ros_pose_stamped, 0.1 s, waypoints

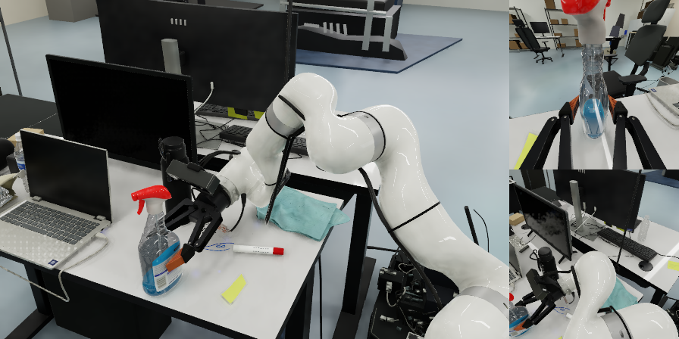R 679 69 77, 12 95 -29, 99 -12 1, 74. Camera 62 712 803, 43 -76 -49, -87 -49 0
pose: {position: {x: 0.6793, y: 0.0692, z: 0.0769}, orientation: {x: -0.599, y: -0.534, z: -0.447, w: 0.394}}
gripper: {position: 0.0737}

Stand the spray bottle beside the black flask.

pose: {position: {x: 0.6795, y: 0.0690, z: 0.0767}, orientation: {x: -0.600, y: -0.533, z: -0.446, w: 0.396}}
gripper: {position: 0.0230}
